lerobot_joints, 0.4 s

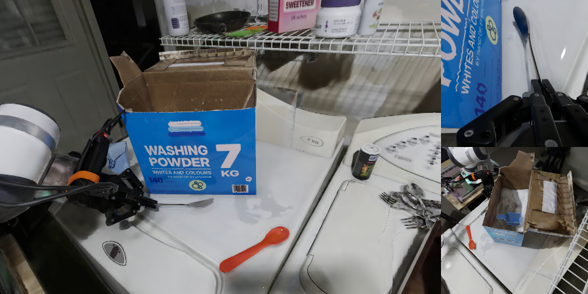R joints -9 -15 -6 -169 -142 154 11, 371 -115 33, 61 -42 -67, -78 -49 -40, 3. Camera 197 -509 446, 62 55 -57, 62 -78 -8
{"j1.pos": -8.5, "j2.pos": -15.1, "j3.pos": -6.2, "j4.pos": -168.9, "j5.pos": -142.2, "j6.pos": 154.0, "j7.pos": 10.9, "grip.pos": 4}

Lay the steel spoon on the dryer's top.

{"j1.pos": -8.7, "j2.pos": -15.4, "j3.pos": -6.2, "j4.pos": -169.5, "j5.pos": -142.4, "j6.pos": 154.1, "j7.pos": 11.0, "grip.pos": 4}
